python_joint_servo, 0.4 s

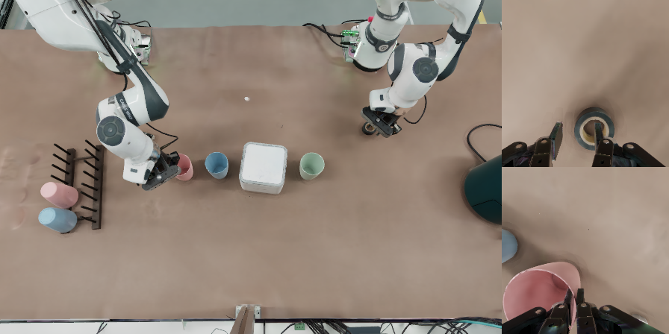R joints 13 24 11 -117 5 141 -10, 532 -259 92, -6 12 -99, 51 -85 -13, 4. L joints -4 3 -3 -163 -1 167 43, 351 486 42, -2 0 -100, -75 -66 1, 36. Camera 873 34 1054, -35 -1 -94, 0 100 -2
right.servo_j([0.226, 0.412, 0.195, -2.045, 0.087, 2.464, -0.175])
right.gripper.move(0.004)
left.servo_j([-0.078, 0.051, -0.058, -2.847, -0.011, 2.917, 0.745])
left.gripper.move(0.036)

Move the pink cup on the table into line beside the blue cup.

right.servo_j([0.227, 0.408, 0.195, -2.056, 0.089, 2.468, -0.173])
right.gripper.move(0.001)
left.servo_j([-0.061, 0.055, -0.059, -2.861, -0.007, 2.944, 0.763])
